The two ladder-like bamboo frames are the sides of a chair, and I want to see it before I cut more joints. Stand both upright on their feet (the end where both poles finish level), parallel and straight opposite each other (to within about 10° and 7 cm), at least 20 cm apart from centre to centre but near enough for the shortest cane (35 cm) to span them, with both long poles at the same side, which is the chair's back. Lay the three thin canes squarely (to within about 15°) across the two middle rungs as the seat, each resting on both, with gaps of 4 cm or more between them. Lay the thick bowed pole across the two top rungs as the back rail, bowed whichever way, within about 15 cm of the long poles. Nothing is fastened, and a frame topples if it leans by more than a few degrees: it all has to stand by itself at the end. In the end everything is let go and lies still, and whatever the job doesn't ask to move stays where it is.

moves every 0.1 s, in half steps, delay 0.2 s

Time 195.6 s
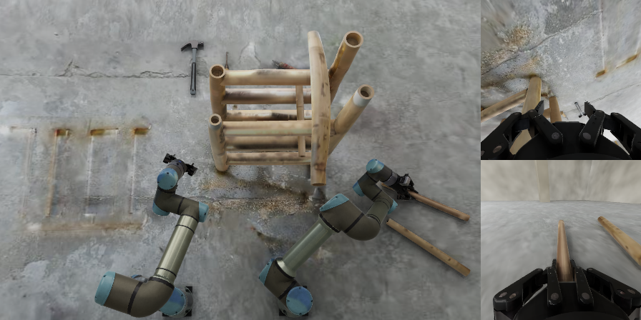C571 R729999383580549465460500409033 L437965407508584554410483541088

R500488500
R498466499499500497490
R499444497
R487424486498494499490
R476416475496488505490
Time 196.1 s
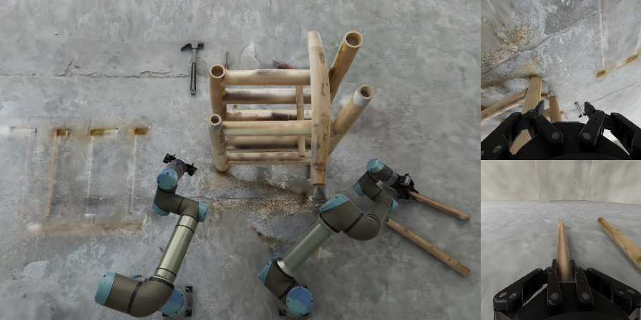C571 R729999383580549464460499409033 L437965407508584554410483541088

R453416456495478511490
R438420447494472515490
R408430435492464518490
R394436431490460519490
R378442435488462519490
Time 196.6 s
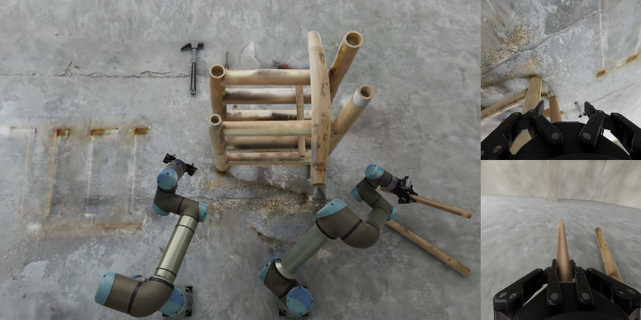C571 R719999375580554474474493404033 L437965407508584554410483541088

R374444444487466514490
R364446457485470509490
R361448465485470505490
R356450476484472502490
R357452478485474500490
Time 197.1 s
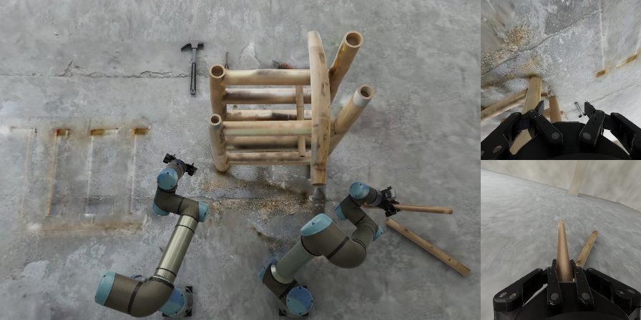C571 R690999361578562490503480402033 L437965407508584554410483541088

R355452484487476499490
R356452487487476499490
R354452490489474500490
R354452490490474498490
R353452488492474499490
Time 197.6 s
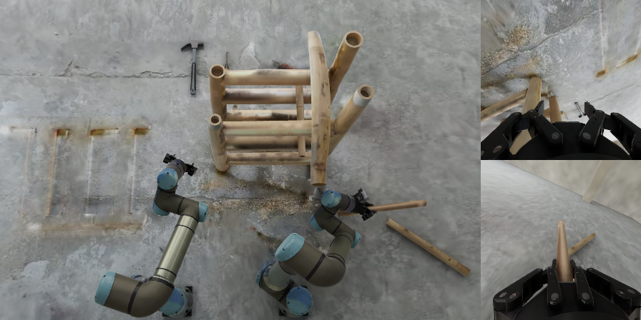C571 R656995357578562499524469408033 L437965407508584554410483541088

R353452488494474499490
R354452486497470501490
R354454486499470502490
R356454482501468503490
R354454479502468505490
